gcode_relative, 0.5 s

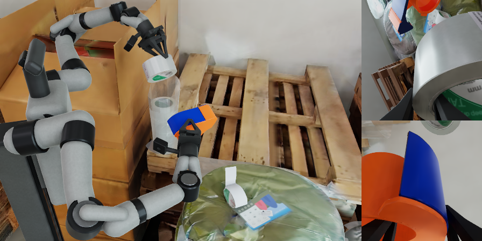R 424 -121 388, 29 94 18, 3 -20 98, 47. L 396 108 538, 42 -58 -70, -35 61 -71, 20. Camera 160 -998 1053, 21 79 -57, 97 -26 0

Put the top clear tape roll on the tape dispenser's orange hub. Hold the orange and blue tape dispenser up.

T1 G91 G1 X-21.6 Y25.5 Z41.1 A19.3 B2.8 C-2.3 S3.2
T2 G91 G1 X-14.1 Y-35.2 Z26.3 A-4.8 B-9.1 C-15.4 S0.0
